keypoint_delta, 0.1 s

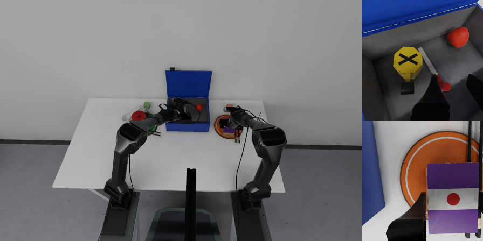R 279 943 584, 5 95 32, 99 -1 -12, 77. L 17 912 656, 41 72 56, 86 -11 -49, 50. Camera 988, -1 83 55, 100 1 0

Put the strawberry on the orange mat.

R486446501494500500504495514 L490441494499498510488495510
